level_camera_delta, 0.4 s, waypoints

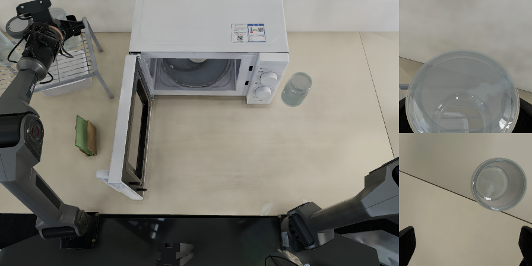R 601 695 228, 15 98 15, 36 9 -93, 99. L -431 640 612, -25 55 80, 95 -1 30, 75. Camera 866, -2 93 38, 100 2 0

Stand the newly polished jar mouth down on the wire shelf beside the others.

R530508484493500498501 L500500500498500500459
